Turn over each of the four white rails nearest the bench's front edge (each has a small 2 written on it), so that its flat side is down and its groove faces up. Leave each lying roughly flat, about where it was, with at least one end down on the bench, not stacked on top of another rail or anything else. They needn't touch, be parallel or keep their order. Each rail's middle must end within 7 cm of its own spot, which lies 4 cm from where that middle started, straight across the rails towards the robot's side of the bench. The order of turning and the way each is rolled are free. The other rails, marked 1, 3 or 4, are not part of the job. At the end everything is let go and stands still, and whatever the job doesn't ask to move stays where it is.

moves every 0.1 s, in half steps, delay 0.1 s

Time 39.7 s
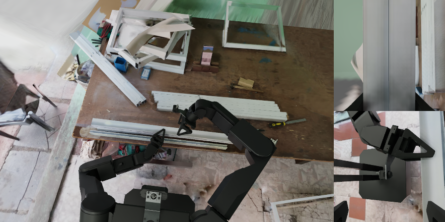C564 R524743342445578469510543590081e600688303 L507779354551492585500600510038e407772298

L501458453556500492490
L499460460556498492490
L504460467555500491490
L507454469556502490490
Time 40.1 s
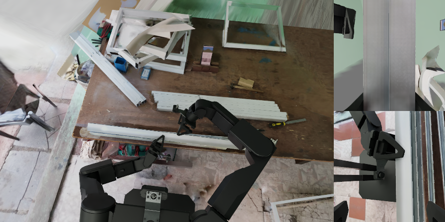C564 R524743342445578469510543590081e600688303 L507770344551453572504585552038e408775296

L507454481555500491490
L504450498552498492490e526500516
L499444513546498491490e522494521
L496446518537496490490
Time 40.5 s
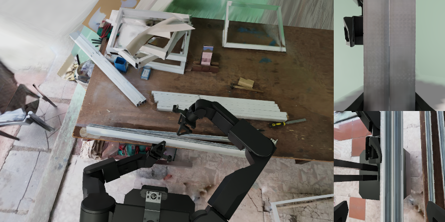C564 R524743342445578469510543590081e600688303 L508764337551428547509559580038e412776297

R495508497 L498456515528496493490
R487516494 L499464513516498493490
R486526489 L499470509511498493490
R484528483 L502472508506500494490
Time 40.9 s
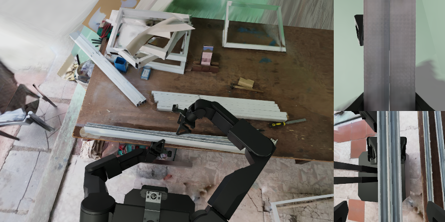C564 R523744343444578471511542590081e599689303 L507760338549421536509546588038e413775299

R484534481 L500474507504500493490
R484534481 L501472506506500494490
R480536478 L500474507506500494490e504484521
R479540477 L500472507504500493490e504482521
